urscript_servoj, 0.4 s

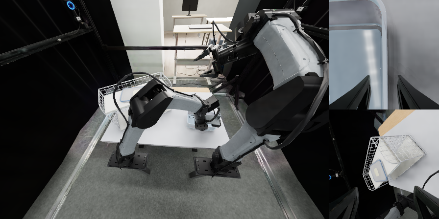R joints -3 96 112 -79 -51 33, 357 -119 354, 32 76 -56, -22 -52 -83, 78. L joints -60 122 87 -35 8 35, 216 -194 36, 4 -36 -93, -99 10 -8, 39. Camera -90 7 570, 63 7 -77, 8 -100 -3
servoj([-0.0531, 1.6830, 1.9561, -1.3789, -0.8837, 0.5764]) # right
rq_move(53) # right
servoj([-1.0458, 2.1208, 1.5112, -0.6142, 0.1454, 0.6091]) # left
rq_move(154) # left

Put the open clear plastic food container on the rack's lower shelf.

servoj([-0.0910, 1.6415, 1.9164, -1.3604, -0.9142, 0.5957]) # right
rq_move(50) # right
servoj([-1.0458, 2.1213, 1.5112, -0.6124, 0.1456, 0.6076]) # left
rq_move(255) # left
